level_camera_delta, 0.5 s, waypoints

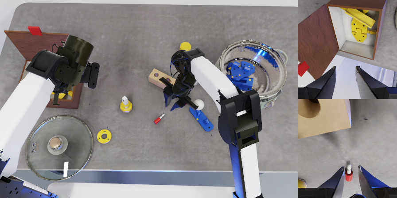R 84 845 347, -31 89 -32, 71 0 -70, 19. L -264 622 362, -45 76 47, -18 43 -88, 27. Camera 882, 1 91 41, 100 -1 0

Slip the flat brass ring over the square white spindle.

R440430490514512510534 L466454472498502500501
